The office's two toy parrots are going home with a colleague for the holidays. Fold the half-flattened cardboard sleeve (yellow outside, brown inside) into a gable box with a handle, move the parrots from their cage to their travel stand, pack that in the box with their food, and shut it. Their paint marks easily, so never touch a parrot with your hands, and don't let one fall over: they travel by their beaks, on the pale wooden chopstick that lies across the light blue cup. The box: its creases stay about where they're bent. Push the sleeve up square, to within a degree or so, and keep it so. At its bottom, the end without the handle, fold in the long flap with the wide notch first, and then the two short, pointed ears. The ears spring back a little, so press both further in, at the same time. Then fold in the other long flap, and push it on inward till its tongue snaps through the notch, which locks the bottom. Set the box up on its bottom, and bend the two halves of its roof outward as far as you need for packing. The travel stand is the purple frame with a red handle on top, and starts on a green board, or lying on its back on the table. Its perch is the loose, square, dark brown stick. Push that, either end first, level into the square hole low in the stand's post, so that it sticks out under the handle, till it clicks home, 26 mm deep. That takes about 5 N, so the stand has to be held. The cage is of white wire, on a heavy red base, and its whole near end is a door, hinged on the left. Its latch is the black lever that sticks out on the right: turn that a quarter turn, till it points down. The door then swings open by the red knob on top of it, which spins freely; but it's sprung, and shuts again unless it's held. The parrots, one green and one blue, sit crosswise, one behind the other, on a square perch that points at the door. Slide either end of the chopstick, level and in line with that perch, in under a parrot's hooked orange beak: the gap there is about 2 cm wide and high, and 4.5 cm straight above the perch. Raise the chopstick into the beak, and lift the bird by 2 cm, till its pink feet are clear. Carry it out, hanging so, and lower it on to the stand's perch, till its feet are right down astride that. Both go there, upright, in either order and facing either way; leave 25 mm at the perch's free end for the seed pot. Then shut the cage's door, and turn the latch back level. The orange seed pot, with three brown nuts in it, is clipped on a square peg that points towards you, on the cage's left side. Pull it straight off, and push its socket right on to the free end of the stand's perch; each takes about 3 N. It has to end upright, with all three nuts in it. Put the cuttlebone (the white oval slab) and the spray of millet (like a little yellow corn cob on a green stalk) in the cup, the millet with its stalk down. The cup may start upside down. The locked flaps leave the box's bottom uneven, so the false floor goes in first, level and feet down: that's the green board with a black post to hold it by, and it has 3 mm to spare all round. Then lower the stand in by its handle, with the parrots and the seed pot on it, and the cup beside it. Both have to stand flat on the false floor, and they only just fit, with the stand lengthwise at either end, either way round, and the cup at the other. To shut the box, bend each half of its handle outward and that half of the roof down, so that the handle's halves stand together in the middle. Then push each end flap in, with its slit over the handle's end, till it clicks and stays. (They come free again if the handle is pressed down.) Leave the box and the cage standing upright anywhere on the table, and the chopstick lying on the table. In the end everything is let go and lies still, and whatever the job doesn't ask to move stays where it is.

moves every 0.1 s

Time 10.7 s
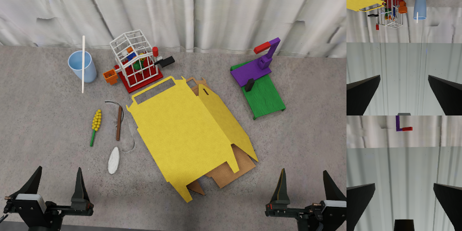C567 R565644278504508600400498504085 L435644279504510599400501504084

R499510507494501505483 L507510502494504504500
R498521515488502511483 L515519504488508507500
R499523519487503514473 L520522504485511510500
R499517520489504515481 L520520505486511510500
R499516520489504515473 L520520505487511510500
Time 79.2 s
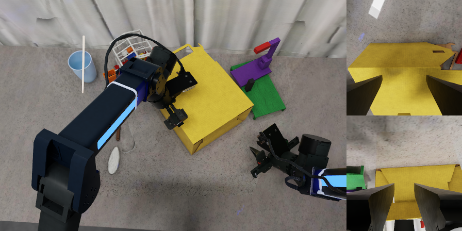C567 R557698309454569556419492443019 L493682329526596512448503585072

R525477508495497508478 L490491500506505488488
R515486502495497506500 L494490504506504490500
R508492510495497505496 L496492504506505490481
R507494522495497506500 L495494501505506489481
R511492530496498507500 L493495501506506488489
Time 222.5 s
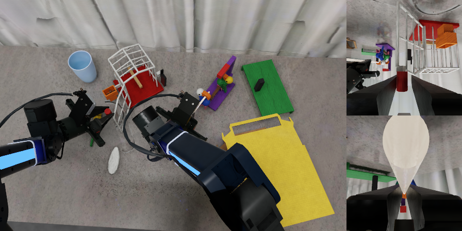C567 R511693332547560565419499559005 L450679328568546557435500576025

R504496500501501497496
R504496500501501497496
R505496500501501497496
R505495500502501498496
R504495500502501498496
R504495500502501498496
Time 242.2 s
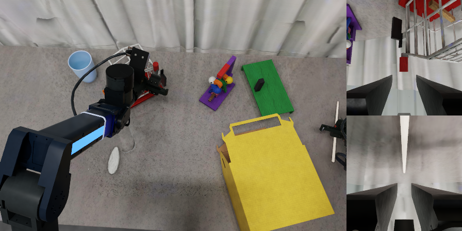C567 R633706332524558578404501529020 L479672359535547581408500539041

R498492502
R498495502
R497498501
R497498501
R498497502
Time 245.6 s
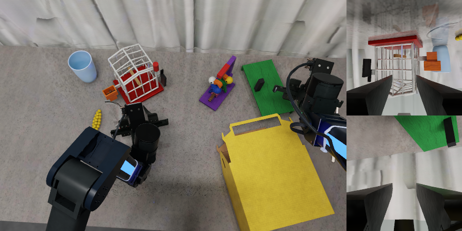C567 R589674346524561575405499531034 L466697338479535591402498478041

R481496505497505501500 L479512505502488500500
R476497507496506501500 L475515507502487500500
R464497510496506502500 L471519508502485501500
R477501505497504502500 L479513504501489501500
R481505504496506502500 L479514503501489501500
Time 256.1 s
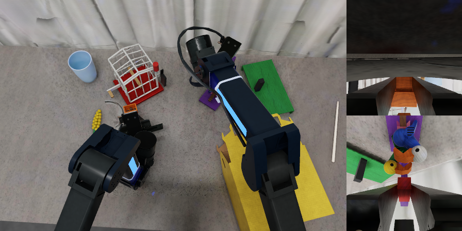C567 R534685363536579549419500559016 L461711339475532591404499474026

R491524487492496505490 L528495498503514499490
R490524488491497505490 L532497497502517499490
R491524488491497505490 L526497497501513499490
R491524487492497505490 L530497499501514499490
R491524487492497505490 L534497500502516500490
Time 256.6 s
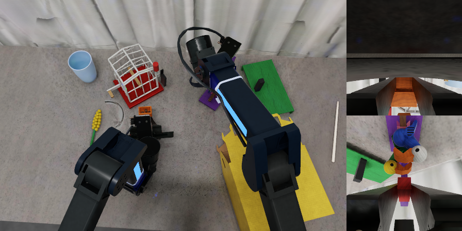C567 R534685363536579550419500559016 L473711337495531595400499495026

R491524488491497505490 L530496501502514499490
R491524488491497505490 L532496501501514500490
R491524487492497505490 L534496504501515500490
R491524487492497505490 L532497503501514500490
R491524488492497505490 L533499502501515499490
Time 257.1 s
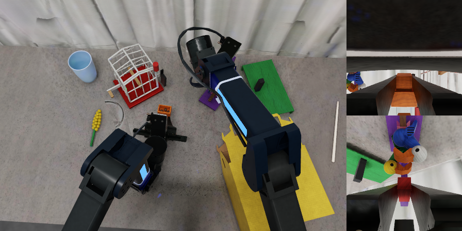C567 R534685363536579550419499559016 L488710338518530594402500518026

R491524488491497505490 L536499503501516500490
R491524488491497505490 L533498502500515500490
R491524487491497505490 L534498502500515500490
R491524487492497505490 L536499503500517500490
R491523487492497505490 L532498502501515500490
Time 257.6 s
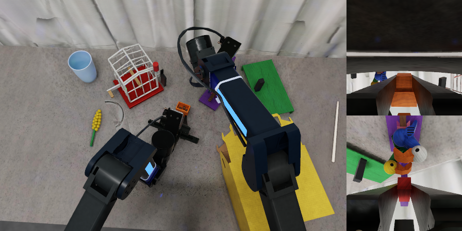C567 R534685363536579550419500559016 L502710340537530588408500539026

R491524488492497505490 L531499501500514500490
R491524488491497505490 L529499502500513500490
R491524488491497505490 L528499502500512500490
R491524487492497505490 L517500500501508500490
R491524487492497505490 L513500502500505500490
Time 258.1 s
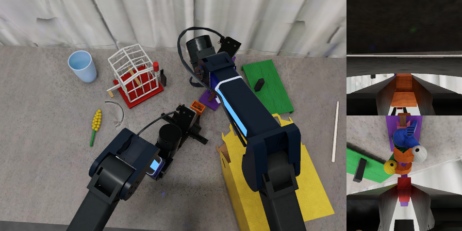C567 R534685363536579550419500559016 L515711341553531579417500556026

R491524488492497505490 L512500505500504500490
R491524488491497505490 L513498506501504499490
R491523488491497505490 L509499502501503499490
R491524487492497505490 L507500502
R491524487492497505490 L506499505
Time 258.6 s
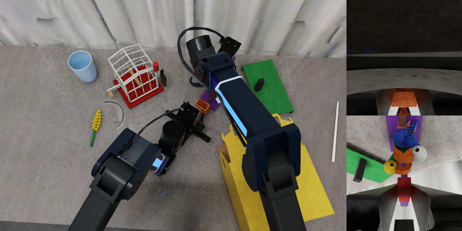C567 R534685363535579550419500559016 L518711343556530577419500559026

R491523488492497505490 L506499506
R491524488491497505490 L506500506
R491524488491497504490 L506501506
R491524487492497505490 L505500504
R491524487492497505490 L503499501
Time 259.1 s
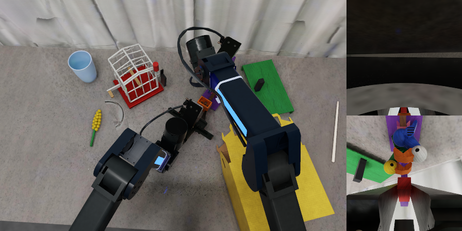C567 R534685363535579550419500559016 L520712345556530577419500559026

R491524488492497505490 L502498500
R491524488491497505490 L502498501
R491524488491497505490 L502497501
R491524487492497505490 L502497500
R491524487492497505490 L502497500
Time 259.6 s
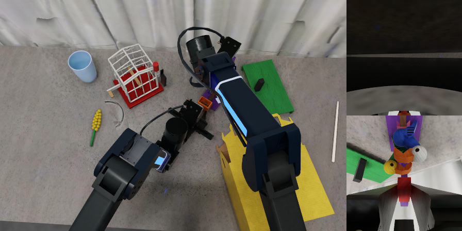C567 R534685363535579550419500559016 L520712345556531577419500559026

R491523488492497505490 L502497501
R491524488491497505490 L501497501
R491524488491497504490 L501497501
R491524487492497505490 L501497501
R491524487492497505490 L501497501
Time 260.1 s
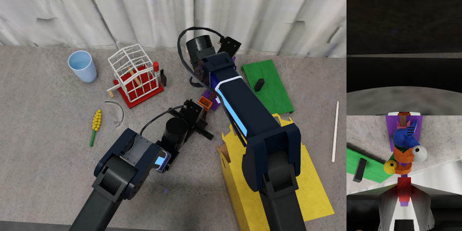C567 R534685363535579550419500559016 L520712345556531577419500559026

R491524488492497505490 L501497501
R491524488491497505490 L501497501
R491523488491497504490 L501497501
R491524487492497505490 L501498501
R491524487492497505490
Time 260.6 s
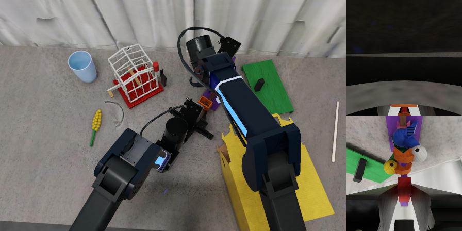C567 R534685363535579550419500559016 L521712345557530577419500559026

R491523488492497505490
R491524488491497505490
R491524488491497505490
R491523487492497505490
R491524487492497505490
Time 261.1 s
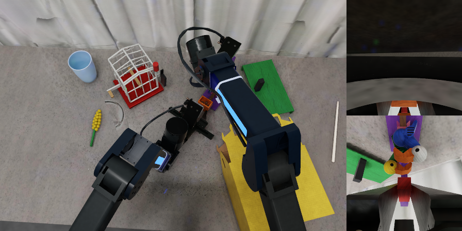C567 R534685363535579550419500559016 L521712345557530577419500559026

R491524488492497505490
R491524488491497504490
R491524488491497504490
R491524487492497505490
R492523487492497505490
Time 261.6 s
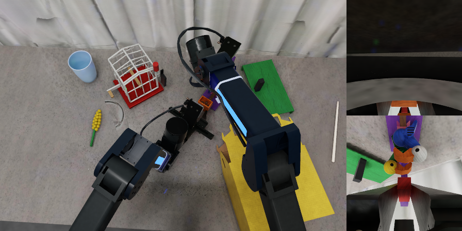C567 R534685363535579550419500559016 L521712345557530577419500559026

R492524488492497505490
R491524488491497505490
R491524488491497505490
R491524487492497505490
R491524487492497505490
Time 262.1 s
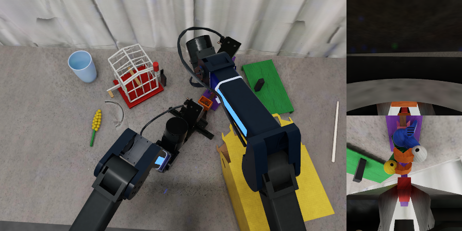C567 R534685363535579550419500559016 L521712345557530577419500559026

R491523488492497505490
R491524488491497504490
R491524488491497504490
R491523487492497505490
R492523487492497505490
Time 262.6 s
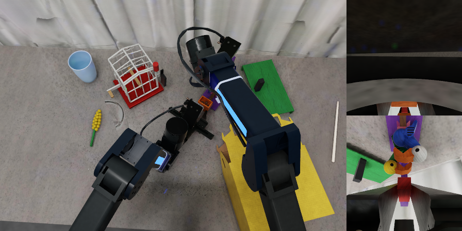C567 R534685363535579550419500559016 L521712345557530577419500559026

R491524487492497505490
R491524488491497505490
R491524488491497504490
R491524487491497505490
R492524487492497505490
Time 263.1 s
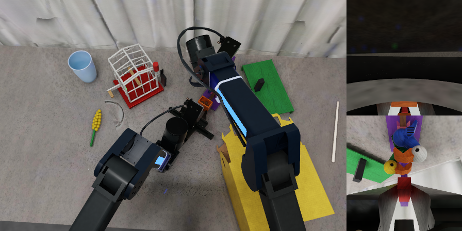C567 R534685363535579549419500559016 L521712345557530577419500559026

R492524487492497505490
R491524488492497505490
R491524488491497504490
R491524488491497504490
R492524487492497505490
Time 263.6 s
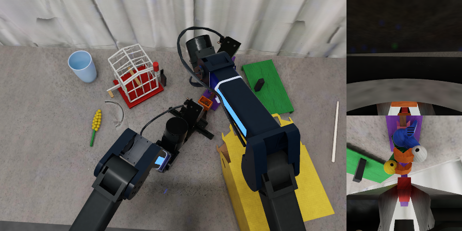C567 R534685363535579549419500559016 L521712345557530577419500559026

R492523487492497505490
R491524488492497505490
R491524488491497504490
R491524488491497504490
R492524487492497505490
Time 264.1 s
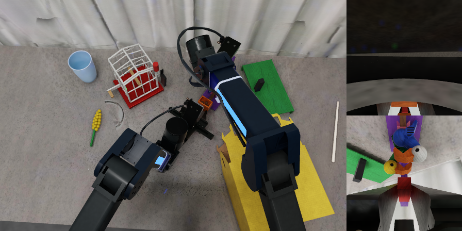C567 R534685363536579549419500559016 L521712345557530577419500559026

R492524487492497505490
R492524488492497505490
R491524488491497504490
R491524488491497504490
R492524487492497505490
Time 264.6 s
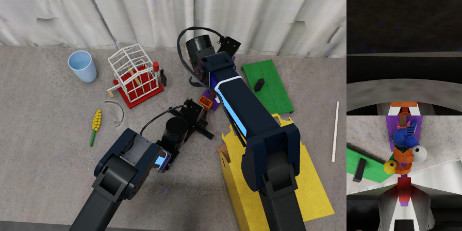C567 R534685363535579550419500558016 L521712345557530577419500559026

R492523487492497505490
R492523488492497505490
R491524488491497504490
R491524488491497504490
R492524487492497505490
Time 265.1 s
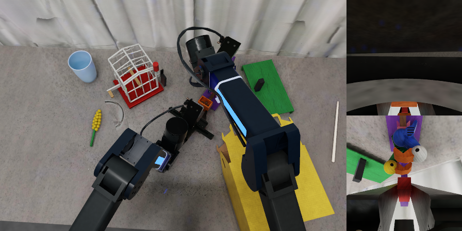C567 R534685363535579549419500558016 L521712345557530577419500559026

R492523487492497505490
R492524488492497505490
R492524488491497504490
R491524488491497504490
R492523487492497505490
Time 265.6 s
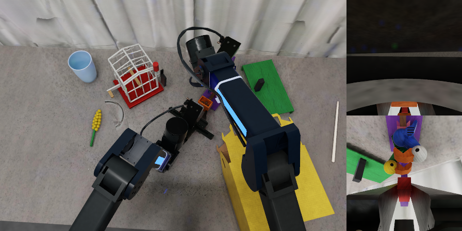C567 R534685363535579550419500558016 L521712345557530577419500559026

R492523487492498505490
R492524488492498505490
R492524488491497504490
R492524487491497505490
R492524487492498505490
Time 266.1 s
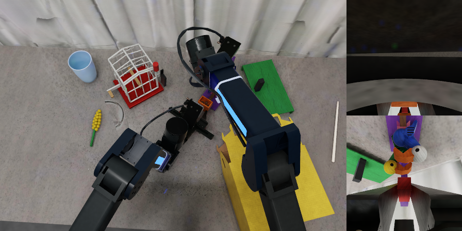C567 R534685363535579550419500558016 L521712345557530577419500559026

R492524487492498505490
R492523487492498505490
R492523488492498505490
R492524488492497505490 L501499500
R492524487491497505490 L503499501
R492524488491497505490 L504500503
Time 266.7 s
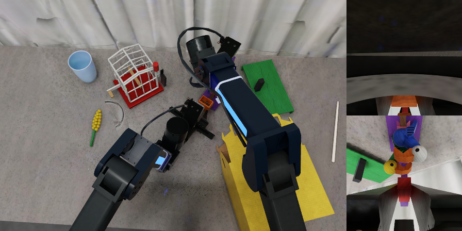C567 R534685363535579550419500558016 L522711345557529577420500560026

R491524487491497505490 L503501504
R492524487492498505490 L502503504
R492524487492498505490 L502502505
R492523487492498505490 L503502506
R492524488492498505490 L503502506
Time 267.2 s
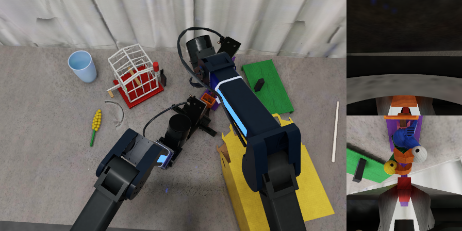C567 R534685363535579550419500558016 L523711348557529577420500560026

R492524488492498505490 L503501506
R492524487491498505490 L503500506
R492524487492498505490 L502500504
R492524487492497505490
R492524487492497505490
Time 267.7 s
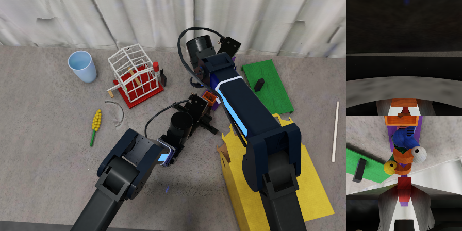C567 R534685363535579550419499558016 L524711349557530577420500560026

R491524488491497504490
R491524488491497504490
R492524487491497504490
R492524487492497505490
R492523487492497505490
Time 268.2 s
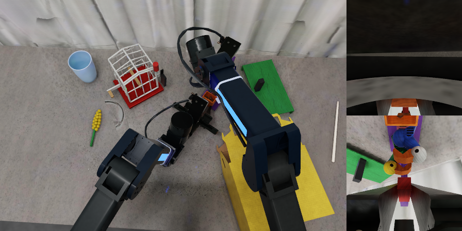C567 R534685363535579550419500558016 L524711349557530577420500560026

R492523488492497505490
R491524488491497504490
R491524488491497504490
R492524487492497505490 L502497502
R492523487492498505490 L504493505502500499490
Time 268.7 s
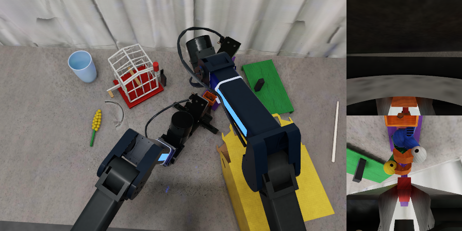C567 R534685363535579550419499558016 L525711350557530577420500560026

R492524488492498505490 L506491507
R492524488491498504490 L506489507503500498490
R492524487491497505490 L506487508503500498490
R492524487492497505490 L507484509504501497490
R491524486492497505490 L506484507504501497490
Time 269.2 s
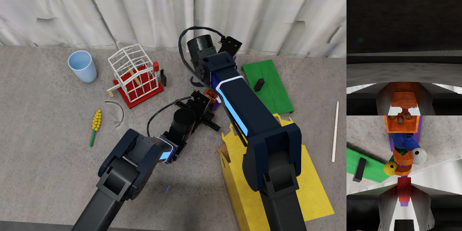C567 R535685364535579550419499559016 L526711352557530577420500559026

R491524486491497504490 L505485506504501497490
R491524486491497504490 L504486505504500497490
R491524486491497504490 L504486505504500497490
R490524486491497504490 L503485505505500497490
R490524486491497504490 L503485504505500497490
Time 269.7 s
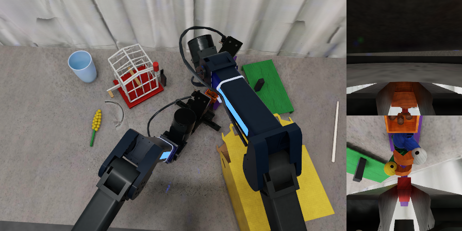C567 R535685364535579550419499559016 L526711352557530577420500559026

R490524486491497504490 L503485505504500497490
R490524486491497504490 L504485505504500497490
R490524486491497504490 L504485504504501497490
R490524486491497504490 L503485504505501497490
R490524486491497504490 L503485505505500497490
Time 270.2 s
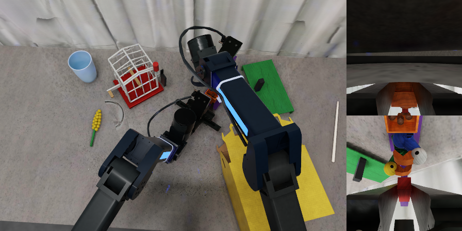C567 R535685364535579550419499559016 L526711352557530577420500559026

R491524486491497504490 L503485505504500497490
R491524485491497504490 L503485505504500497490
R491524485491497504490 L503485505504500497490
R491524486491497504490 L503485504504500497490
R490524486491497504490 L503485504504500497490
R490524486491497504490 L503485505504500498490
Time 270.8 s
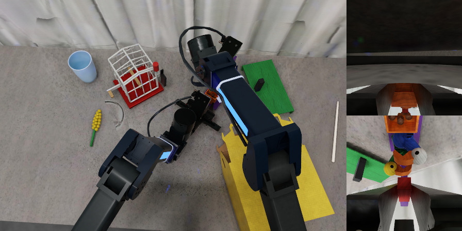C567 R535685364535579550419499559016 L526711352557530577420500559026

R491524485491497504490 L503485505504500498490
R491524486491497504490 L503485504504501497490
R490524486491497504490 L504485504504501497490
R490524485491497504490 L503485505504500497490
R491524486491497504490 L503485505504500497490
